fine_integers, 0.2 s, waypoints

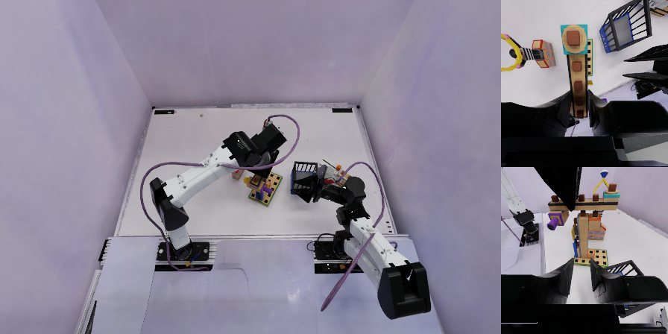R 198 -127 177, 37 93 -1, 93 -37 -2, 35. L 229 0 240, 44 -24 -87, -47 -88 0, 31. Camera -178 27 953, 51 1 -86, 0 -100 -2
19799,-12707,17727,-14935,-9946,-14671,3489,22910,-7,24025,28299,-7081,7495,3124

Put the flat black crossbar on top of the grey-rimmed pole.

19795,-12710,17710,-14891,-9982,-14598,3572,22877,-105,23445,28334,-7123,7399,0
